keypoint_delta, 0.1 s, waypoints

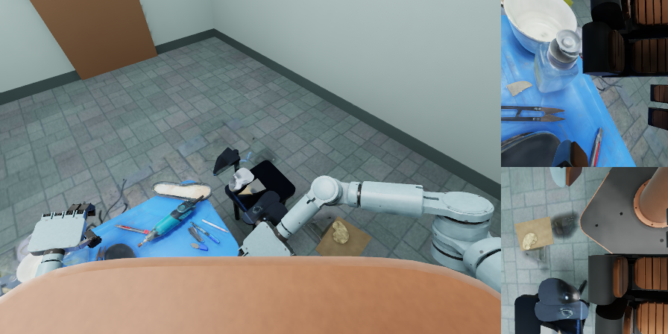R 79 665 159, 51 82 26, 83 -55 9, 109, tips -76 -54 120, -108 -177 112, -83 -189 108, -14 -81 61, 6 -92 53. L -529 686 269, -21 98 0, -57 -12 81, 84, tips -75 66 113, -92 161 114, -69 175 111, -12 82 61, 8 92 52. Base. Camera 814, 0 79 61, 100 0 0

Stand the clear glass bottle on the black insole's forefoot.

R499501501499501500506495497t500499500i501501501m500500500r500500501l500500500 L484494486498499504500499494t500501500i500499500m500499500r500500500l500500501 B500500500
